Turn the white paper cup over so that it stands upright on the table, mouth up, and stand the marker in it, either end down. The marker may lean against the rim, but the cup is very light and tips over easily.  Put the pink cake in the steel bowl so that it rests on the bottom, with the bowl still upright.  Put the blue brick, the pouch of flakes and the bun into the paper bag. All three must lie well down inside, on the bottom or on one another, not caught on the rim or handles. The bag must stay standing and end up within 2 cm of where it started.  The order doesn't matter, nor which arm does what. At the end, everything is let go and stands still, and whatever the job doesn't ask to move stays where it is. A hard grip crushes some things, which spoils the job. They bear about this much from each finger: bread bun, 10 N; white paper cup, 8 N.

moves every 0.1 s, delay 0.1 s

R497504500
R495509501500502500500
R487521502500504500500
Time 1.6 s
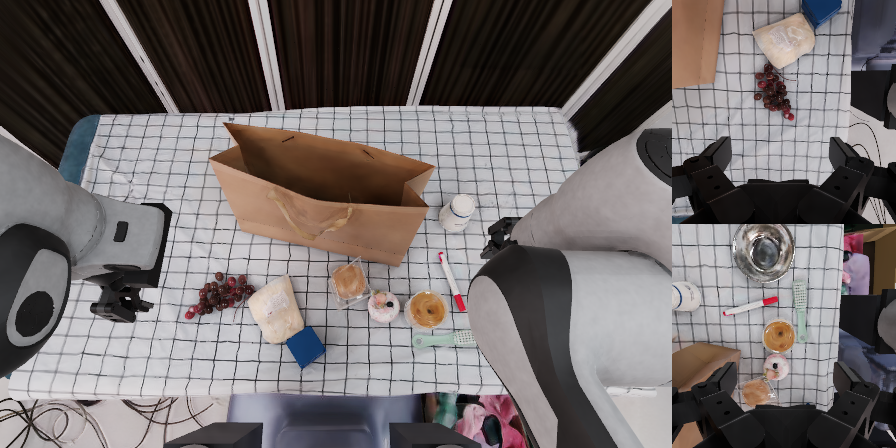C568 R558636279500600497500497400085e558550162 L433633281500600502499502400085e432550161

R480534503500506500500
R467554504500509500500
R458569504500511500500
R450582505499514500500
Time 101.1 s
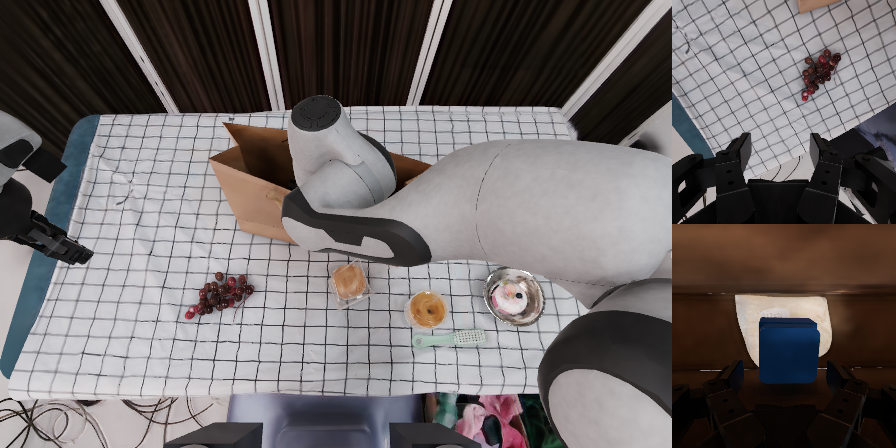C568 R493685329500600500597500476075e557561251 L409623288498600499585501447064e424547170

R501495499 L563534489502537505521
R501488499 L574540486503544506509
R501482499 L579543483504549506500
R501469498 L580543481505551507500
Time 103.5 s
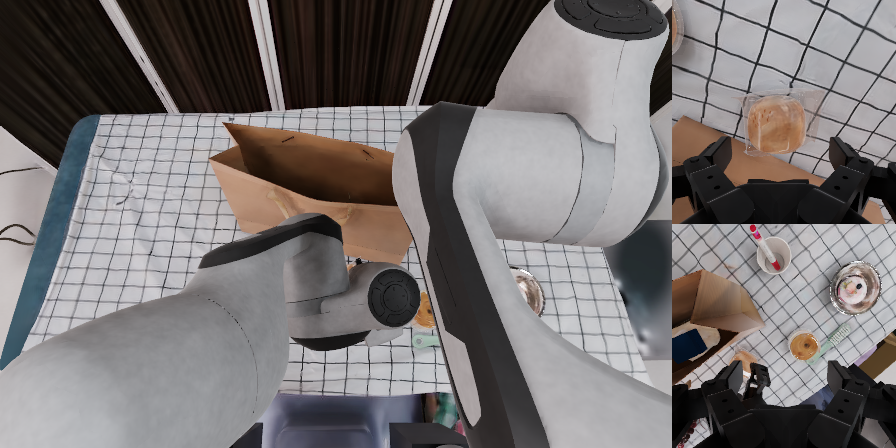C568 R554627300503600499573497432075e536546183 L509691292489596526406498466085e453549224

R541499464502510504500 L499498506501505499500
R526499474501506503500 L499498505501504499500
R516500481501503503500 L499499503
R506500488
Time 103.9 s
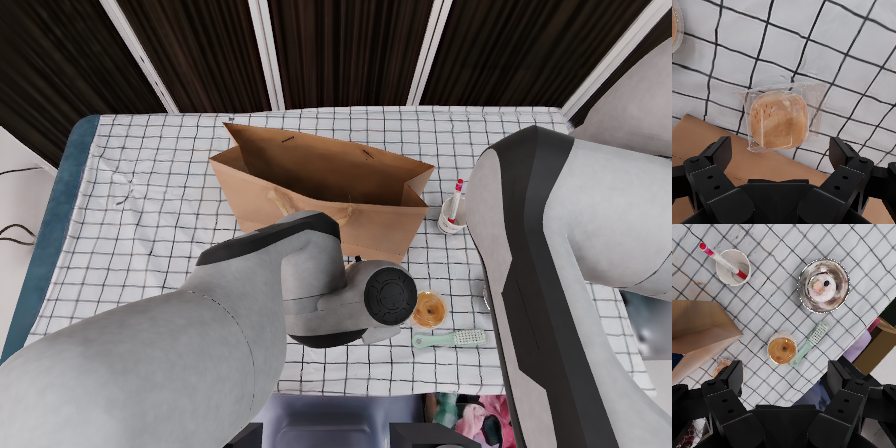C568 R566627292503600499566498425075e534548177 L509690293491596528405499469085e453549224

R500501492501499503500
R498500493501498503500 L500500498
R497500494501498503500 L499500498
R497500494501498503500 L499500498
R497500494501498503500 L499500498
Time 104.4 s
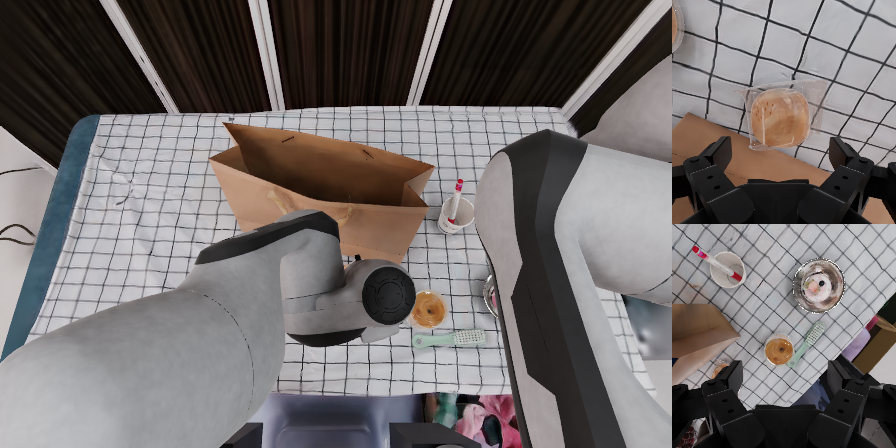C568 R566627291502600499565498424075e533549176 L509690294491596528405500470085e453549224

R497500494501498503500 L499500498
R498499496 L499500498
R498499497
R499500499
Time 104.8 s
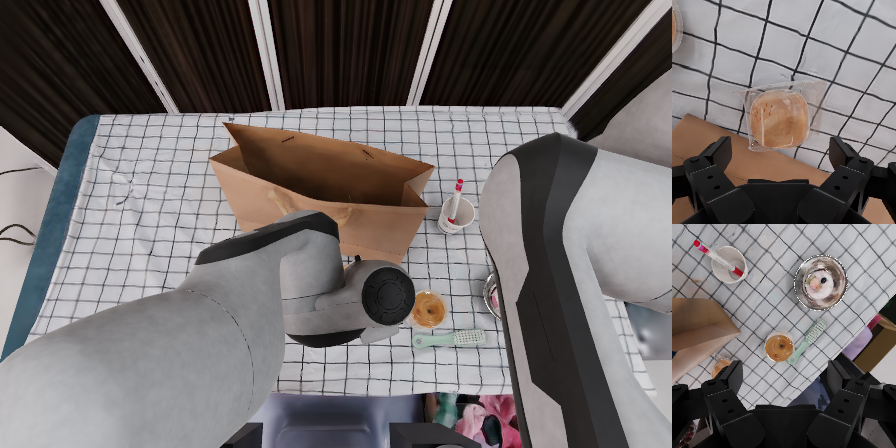C568 R566627290500600500566500425075e533549175 L509690293491596528405500470085e453549224

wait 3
R500501502
R500500502
R500500502
R500500502
R500500502
R500500502
R500500502
R500500502
R500500502
R500500502
R500500502
R500500502
R500500502 L500504501
R500500502 L500509502
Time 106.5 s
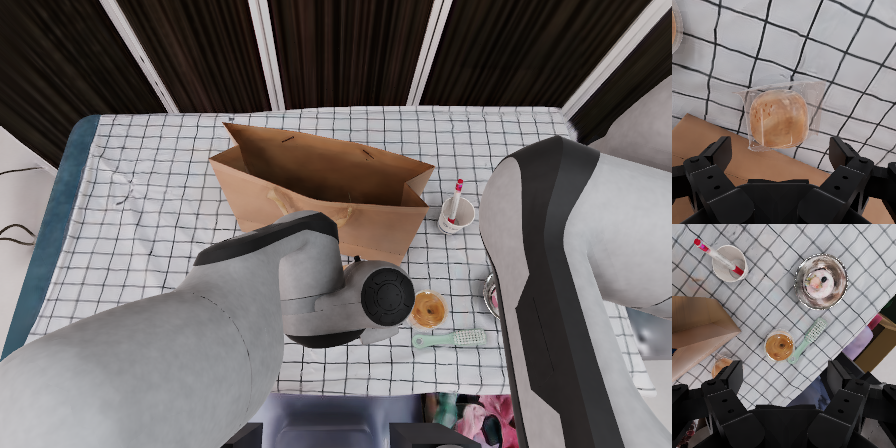C568 R566627289500600500566500425075e532550175 L508690293491596528405500470085e453550225

R500500502 L500521506500499500500
L499533510
L499544513
L500552515499497499500
L503549516
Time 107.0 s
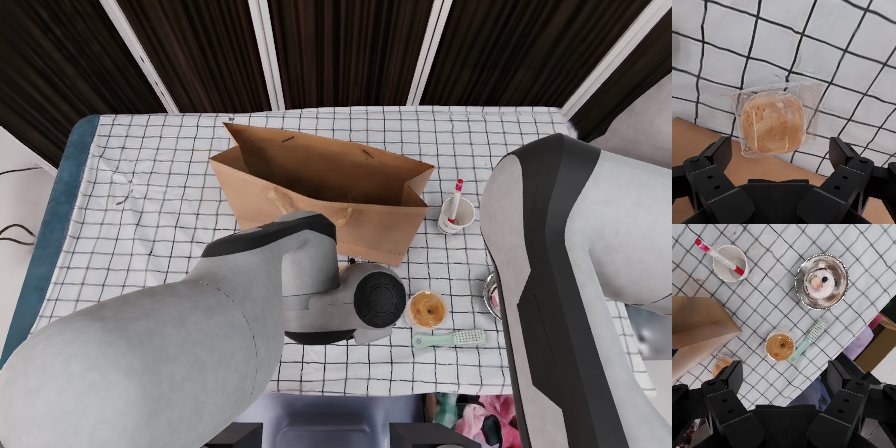C568 R566627290500600500567500425075e532549175 L505698294491596528405500470085e456552229

L506543517
L509532515
L510523513
L507517510
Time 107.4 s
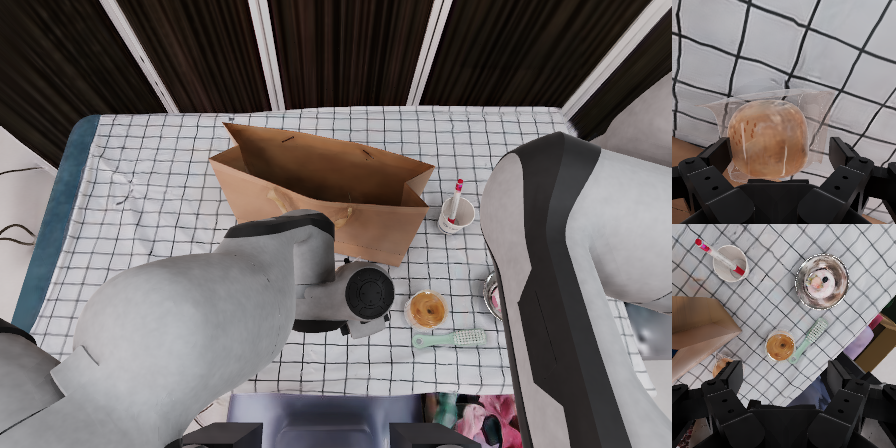C568 R566627290499600500567500425075e533549175 L506705296492596527405501469085e459556235

L506514508
L505512507
L506511508
L506510508
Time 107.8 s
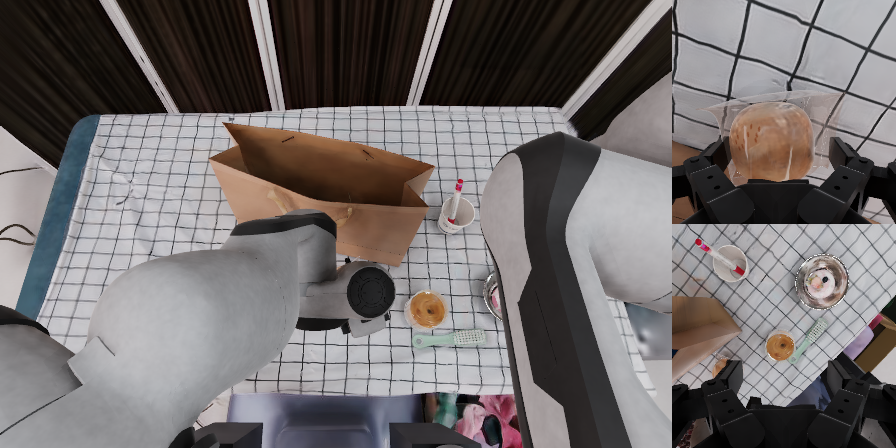C568 R566627290499600500567500425075e533549175 L506706297492596527405501469085e460557236

L506510507
L505508504
L503505503
L501501501
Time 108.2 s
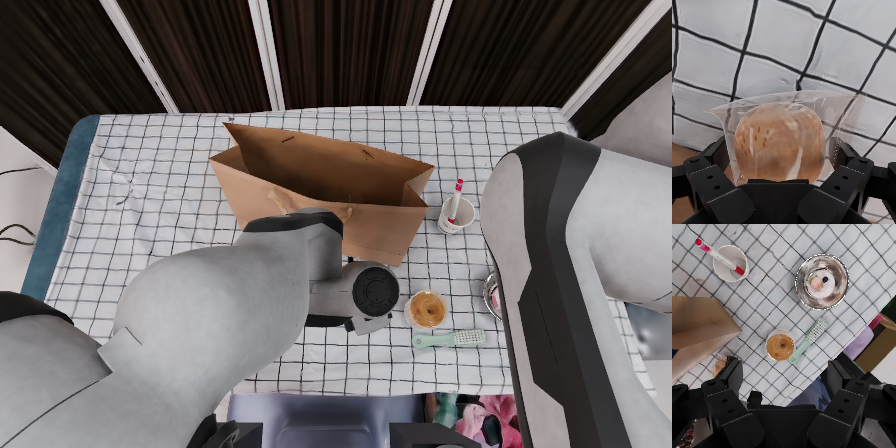C568 R566627290499600500567500425075e533549175 L508709298491596527405500468085e462559237

L499498501
L498496500
L498496499
L499496498
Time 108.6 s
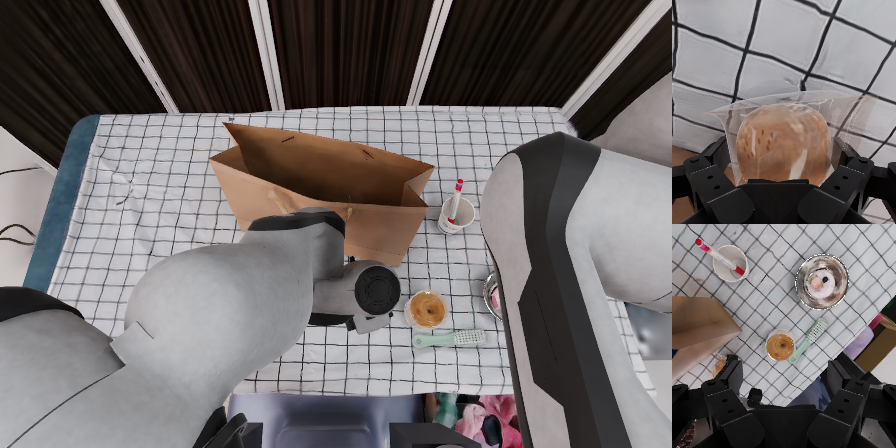C568 R566627290499600500567500425075e533549175 L508709299491596527405500468085e462560238

L499496498
L499496498
L499496498
L499497498
L499497498
L498498498
L498499497
L498500497
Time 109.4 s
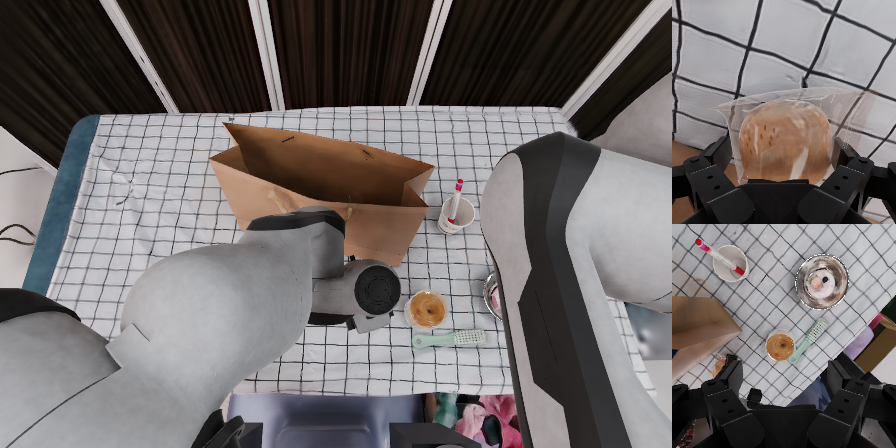C568 R566627290499600500567500425075e533549175 L508708299491596528405500468085e462559238

L498500497
hold
hold
hold
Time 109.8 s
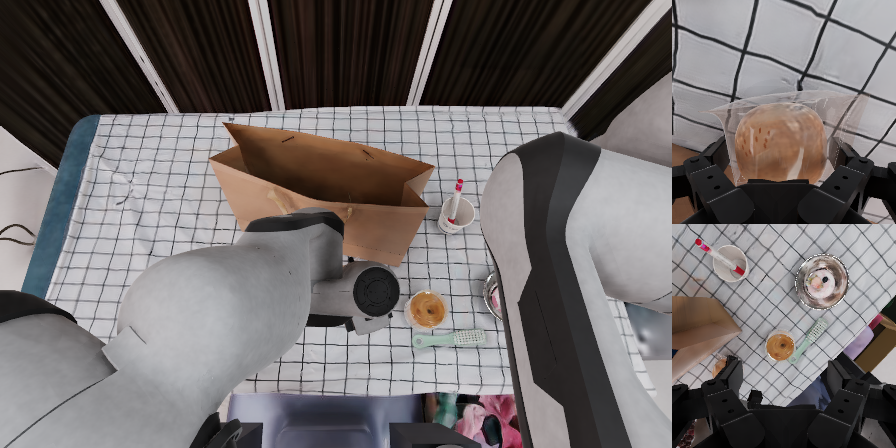C568 R566627290499600500567500425075e533549175 L507708298491596527405500468085e462559237

hold
hold
L500500501500500500482
L500500501500500500482
L500500501500500500483
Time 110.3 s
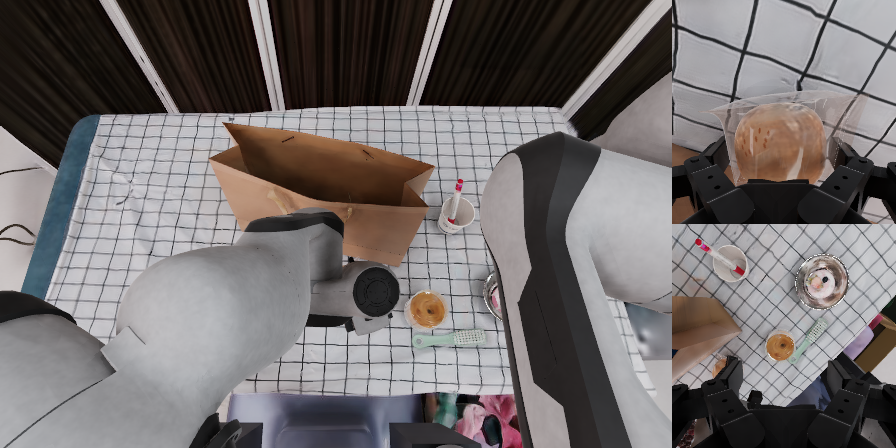C568 R566627290499600500567500425075e533549175 L507708298491596527405500468070e462559237

hold
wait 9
L501498499
L501495498
L500488492500498500500
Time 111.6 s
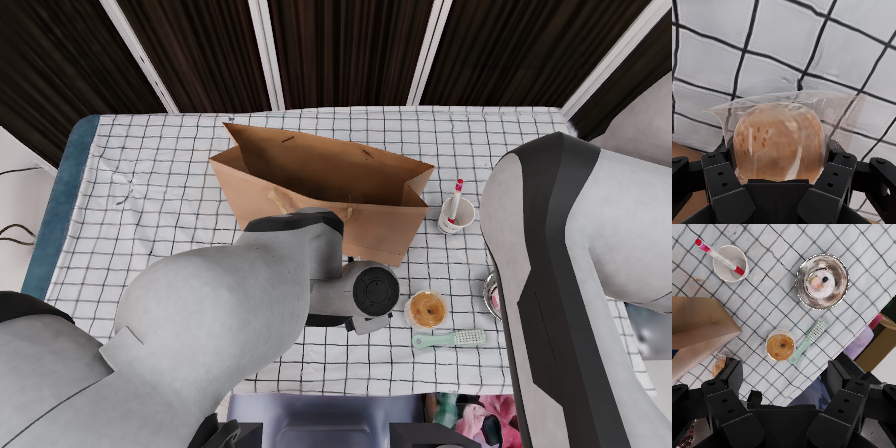C568 R566627290500600500566500425075e533549175 L507708298491596527405501468067e461558237

L499481486500495500500
L495470473500487499500
L492461462500480498500
L489450453500471496500
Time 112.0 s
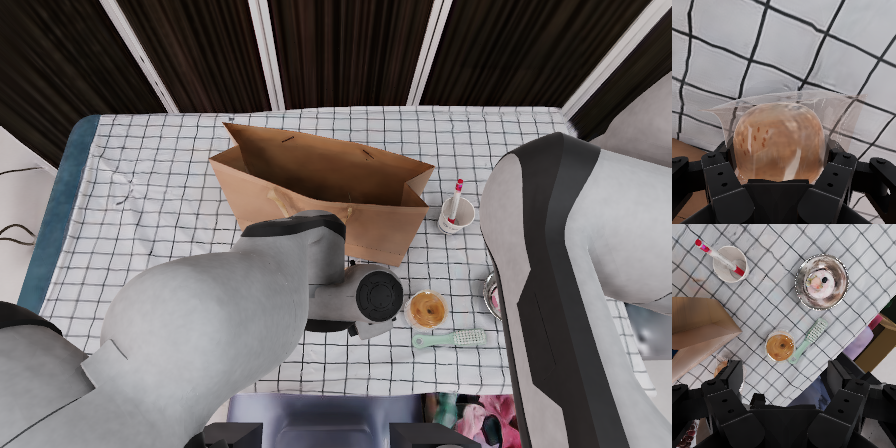C568 R566626290500600500566500425075e532549175 L508702292490596526410502457067e458554230

L486442449500464495500
L485433452500458494500
L486426456501454493500
L489417467501452493500
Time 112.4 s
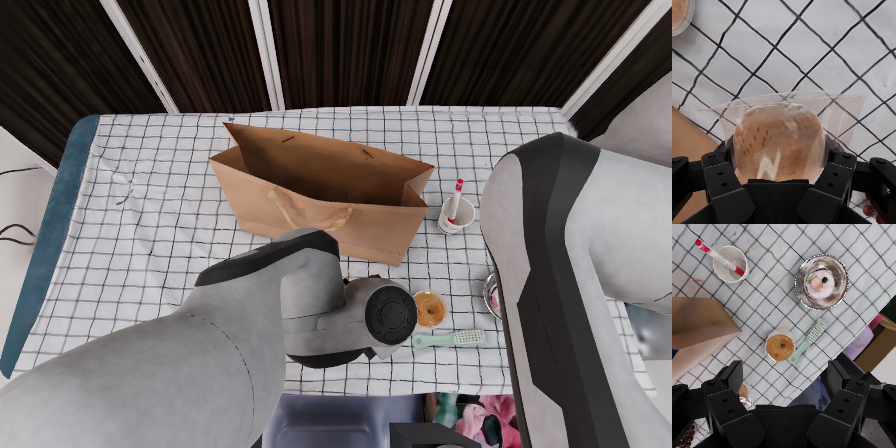C568 R566626290500600500566500425075e532549175 L505687282485596522431506428067e449547216

L493411476501451492500
L497408484500451491500
L501407488500451490500
L504412495499451489500
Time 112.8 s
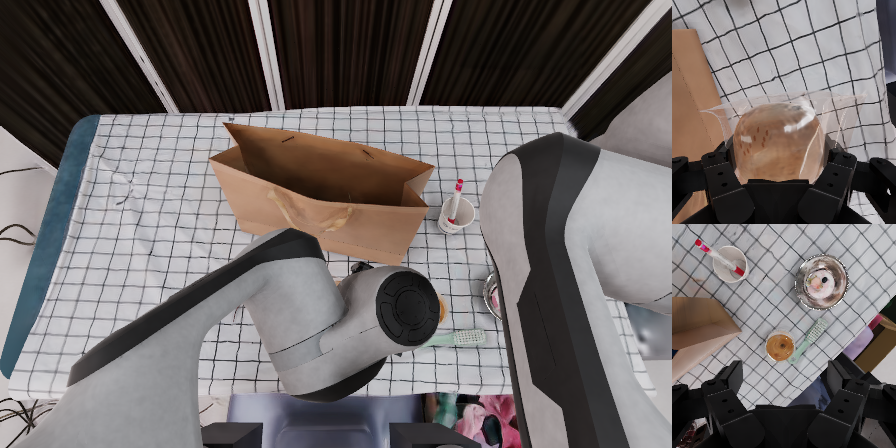C568 R566627290500600500566500425075e532549175 L502661278482597517475512404067e437542198

L505417501499451489500
L504432515498451489500
L502445527497451489500
L500463544496451489500
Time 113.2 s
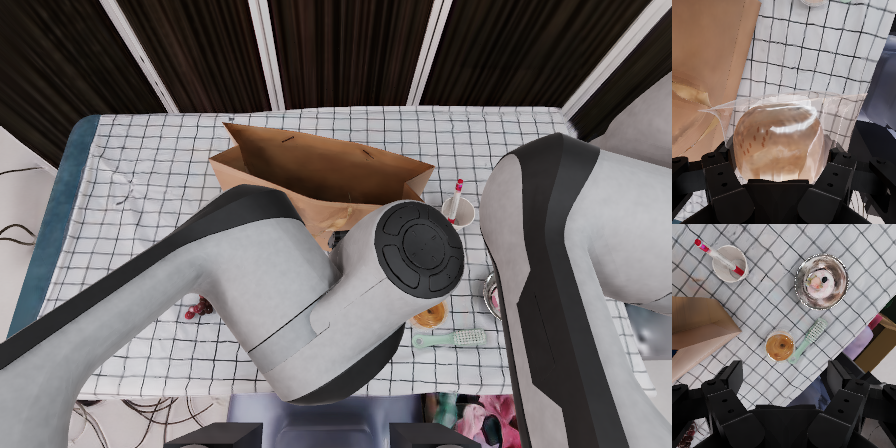C568 R566627290500600500566500425075e532549175 L500637282484598512526516405067e432542191

L498477557496451489500
L498491571495451489500
L499501581494451488500
L501506582494454488500
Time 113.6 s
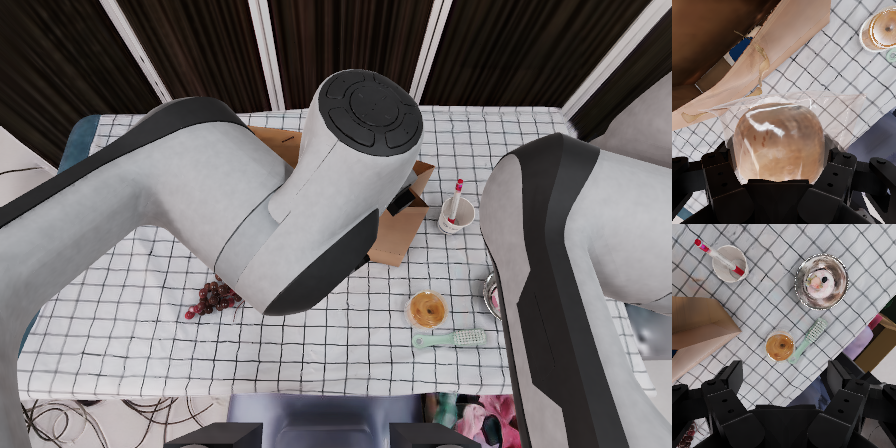C568 R566627290500600500566500425075e532549175 L493630303490599507575512434067e436543200

L504507581494456489500
L507506569495463490500
L510503559496469491500
L513501541496478492500
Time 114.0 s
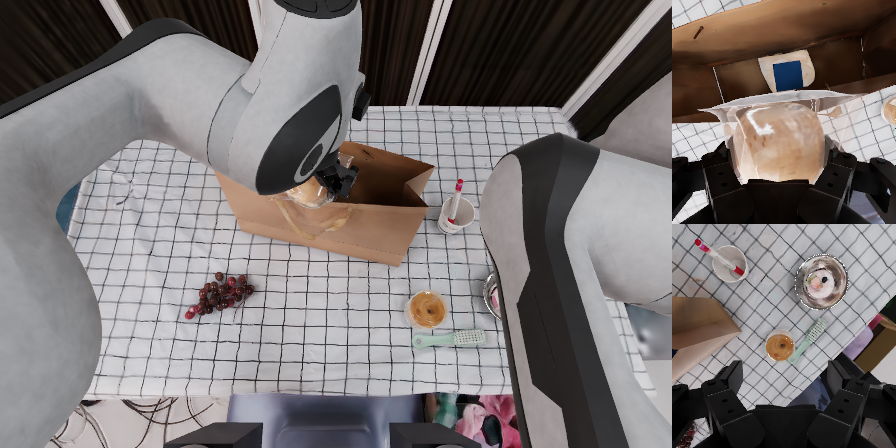C568 R566627290500600500566500425075e532549175 L489632323494600503593507464067e440544213

L514499527496485493500
L515498513496491494500
L514497505497495495500
L514498501497497496500
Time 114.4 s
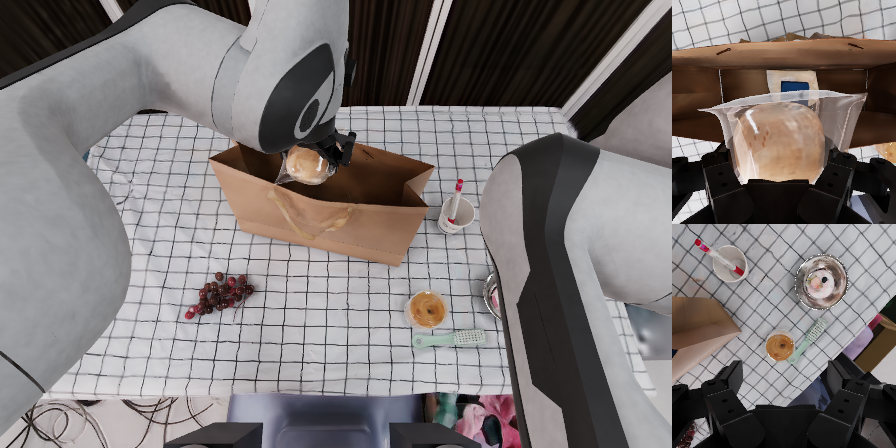C568 R566627290500600500566500425075e532549175 L489632329496600503597504476067e442546220

L513498500497499496500
L513499499497499496500
L513499499497499496500
L512500500497500496500
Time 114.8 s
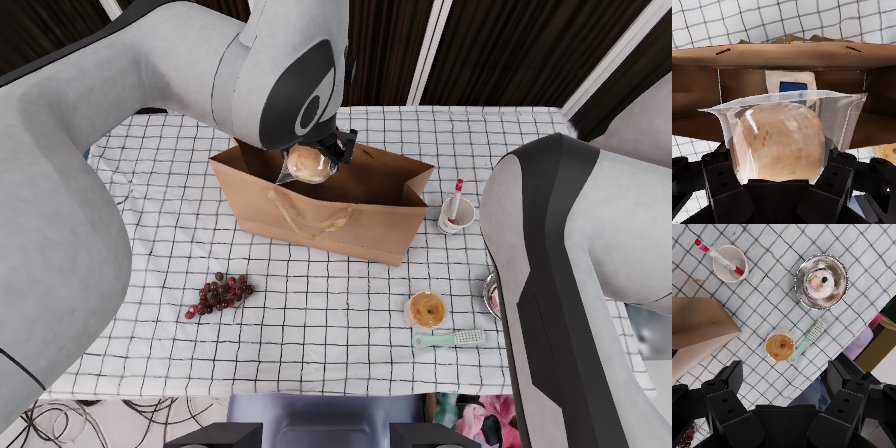C568 R566627290500600500566500425075e532549175 L490631329498600502597503477067e443546221

L509501501498500498500
L505501502
L502501501
hold
